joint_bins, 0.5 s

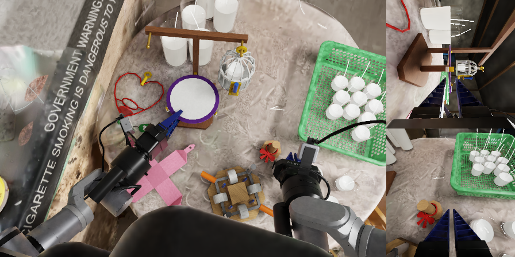R joints -54 -56 98 -107 13 59 26, 415 -212 57, 77 4 -64, 6 -100 0, 11. L joints -1 22 -28 -72 14 -34 -3, 425 129 113, 93 -37 -1, 1 0 100, 26. Camera 138 7 914, 30 9 -95, 27 -96 0

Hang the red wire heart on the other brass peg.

128 128 128 128 128 128 128 26 153 138 127 110 127 119 129 64
